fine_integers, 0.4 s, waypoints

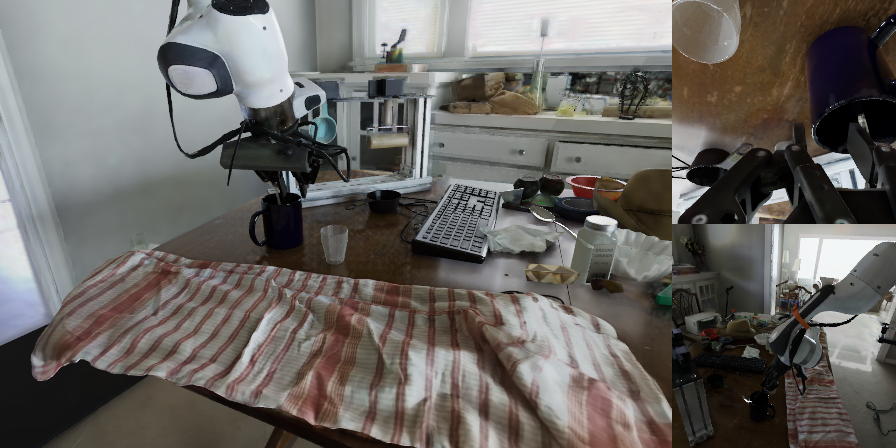R 615 110 121, 34 35 -87, -71 70 1, 34. Camera 300 -536 343, 50 78 -38, 84 -54 -2
61529,11019,12100,-10293,24565,2757,3368

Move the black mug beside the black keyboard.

62888,11732,9641,-10317,24385,2769,3327
